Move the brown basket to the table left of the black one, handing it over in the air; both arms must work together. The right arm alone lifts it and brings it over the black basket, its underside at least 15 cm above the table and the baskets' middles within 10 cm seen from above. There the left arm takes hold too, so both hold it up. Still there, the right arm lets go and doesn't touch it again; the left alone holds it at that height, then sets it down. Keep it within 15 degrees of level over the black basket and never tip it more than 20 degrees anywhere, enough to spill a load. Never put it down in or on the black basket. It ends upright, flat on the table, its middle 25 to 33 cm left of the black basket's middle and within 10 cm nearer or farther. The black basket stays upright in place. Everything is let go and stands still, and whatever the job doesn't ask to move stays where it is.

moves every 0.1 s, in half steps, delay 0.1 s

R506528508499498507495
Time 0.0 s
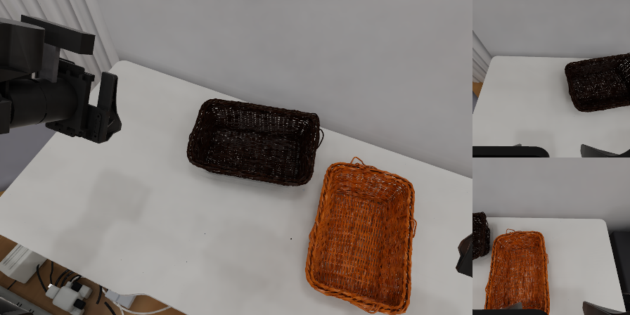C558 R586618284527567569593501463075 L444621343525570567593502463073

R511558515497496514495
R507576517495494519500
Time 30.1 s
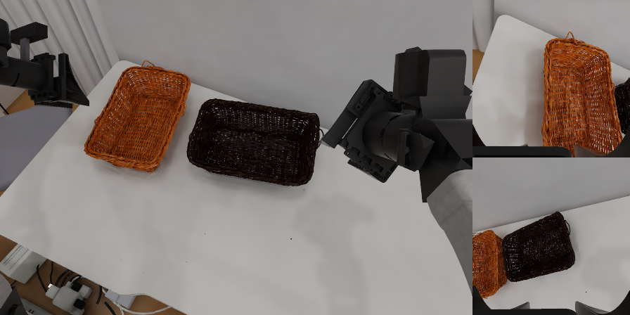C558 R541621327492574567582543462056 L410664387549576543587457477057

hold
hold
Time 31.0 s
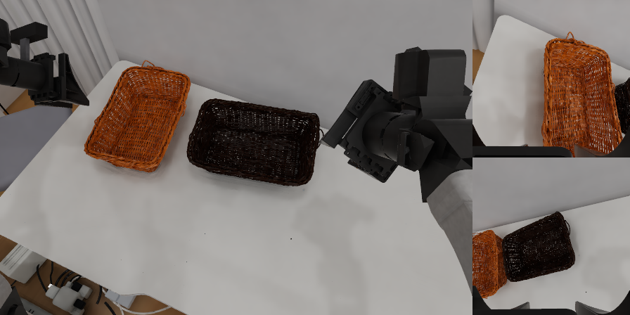C558 R541621327492574567582543462056 L410664387549576544587457477057

done
